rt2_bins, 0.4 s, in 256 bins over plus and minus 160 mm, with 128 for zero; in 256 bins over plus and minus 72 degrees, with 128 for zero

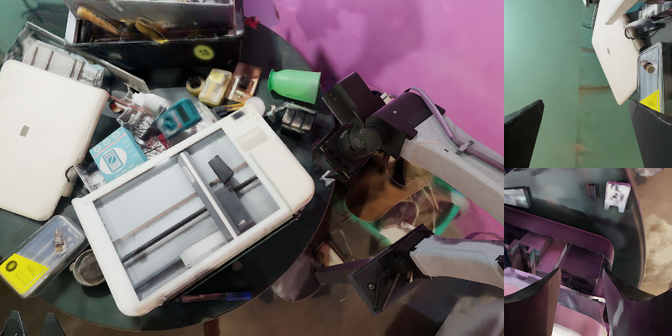R 266 -252 114, 22 -2 -98, -96 -21 -21, 42. L 284 330 191, 80 -59 -12, -12 3 -99, 86. Camera 150 7 764, 28 -18 -94, -53 -85 1

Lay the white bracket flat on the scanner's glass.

0 122 122 106 125 128 126 136 128 128 128 128 128 128 0
